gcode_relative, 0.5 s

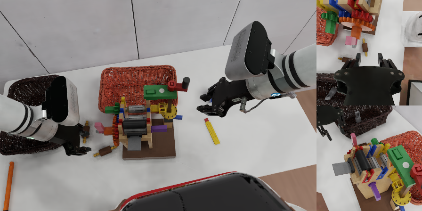R 318 -120 339, 27 46 -85, 86 -51 0, 25. L 327 197 225, 3 -29 -96, -100 -2 -3, 39. Camera 112 38 792, 44 -10 -89, -21 -98 0

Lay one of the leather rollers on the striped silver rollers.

T1 G91 G1 X0.0 Y0.0 Z0.0 A0.0 B0.0 C0.0 S25.5
T2 G91 G1 X7.5 Y14.0 Z-59.7 A-5.4 B-0.3 C4.2 S39.0
